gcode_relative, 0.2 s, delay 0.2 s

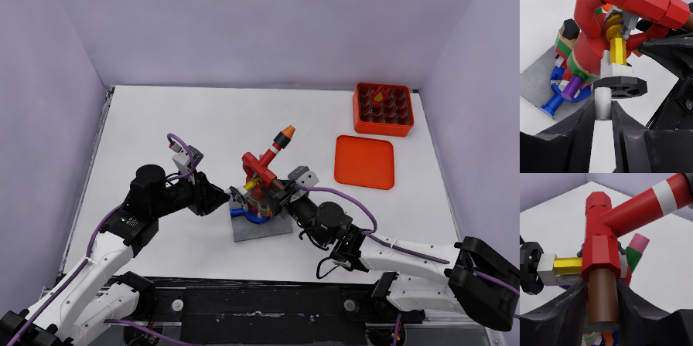R 243 -13 217, 76 65 1, 65 -76 -1, 23. L 222 99 212, 53 -79 -30, -64 -61 47, 14. Camera -166 15 965, 51 0 -86, 0 -100 0

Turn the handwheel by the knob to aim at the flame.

T1 G91 G1 X0.9 Y-0.9 Z-0.1 A-0.5 B-0.1 C0.0 S0.0
T2 G91 G1 X-0.1 Y-0.2 Z-3.4 A0.1 B0.3 C-0.3 S0.0
